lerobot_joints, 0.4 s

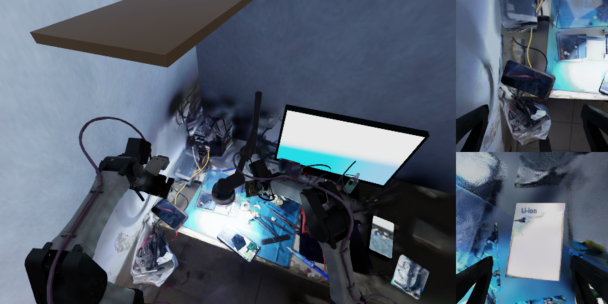R joints 27 128 88 -21 9 16, 482 -98 37, 50 7 -86, 14 -99 1, 75. L joints -4 86 83 -63 5 11, 343 275 240, 39 -11 -91, -26 -96 0, 90. Camera -95 20 879, 69 2 -72, 2 -100 -1
{"right_j1.pos": 26.8, "right_j2.pos": 127.9, "right_j3.pos": 87.7, "right_j4.pos": -20.6, "right_j5.pos": 9.5, "right_j6.pos": 16.1, "right_grip.pos": 84, "left_j1.pos": -3.7, "left_j2.pos": 85.7, "left_j3.pos": 82.6, "left_j4.pos": -63.3, "left_j5.pos": 4.6, "left_j6.pos": 10.8, "left_grip.pos": 100}

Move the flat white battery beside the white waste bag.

{"right_j1.pos": 25.0, "right_j2.pos": 132.4, "right_j3.pos": 88.6, "right_j4.pos": -15.1, "right_j5.pos": 6.5, "right_j6.pos": 10.6, "right_grip.pos": 84, "left_j1.pos": -3.7, "left_j2.pos": 85.7, "left_j3.pos": 82.6, "left_j4.pos": -63.3, "left_j5.pos": 4.6, "left_j6.pos": 10.8, "left_grip.pos": 100}
